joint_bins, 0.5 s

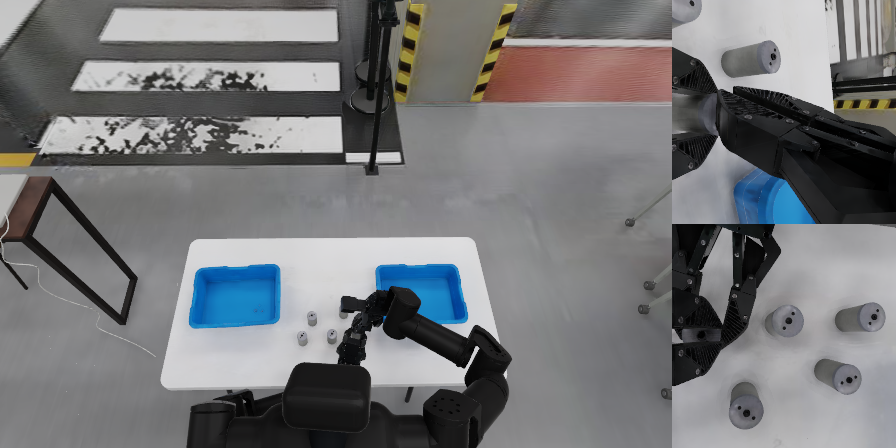R joints -46 -42 68 -107 -1 51 58, 411 -97 85, 1 35 -94, 100 0 1, 11. L joints -18 13 -75 -84 40 2 53, 407 -102 40, 85 -24 -46, -26 -96 0, 35. Camera -91 -1 1458, 56 -2 -83, -1 -100 1

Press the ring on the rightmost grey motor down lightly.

127 128 128 130 128 127 128 13 128 128 128 128 128 128 128 65
